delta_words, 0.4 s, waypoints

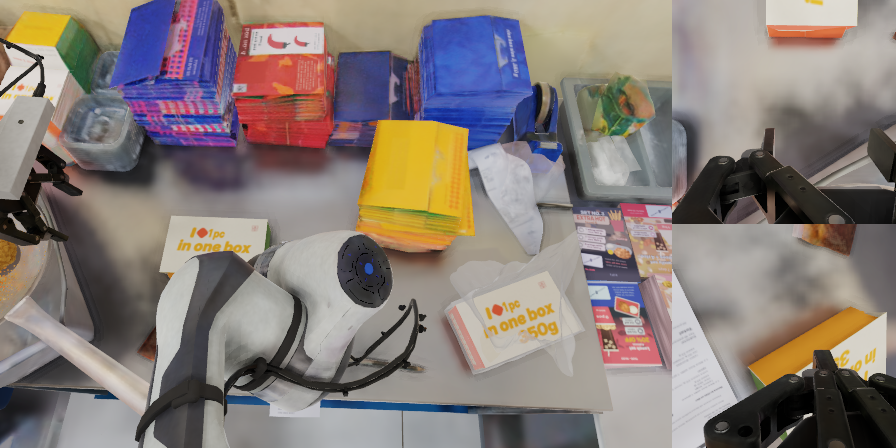R -150 659 190, -53 83 19, -79 -56 25, 0. L -406 601 282, 26 96 -1, -3 0 -100, 72. Camera 753, 1 91 41, 100 -1 0

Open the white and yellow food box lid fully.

R left 30 down 20 tipaway 10 ccw 13 tipright 1 L up 2 tipaway 0 close 1
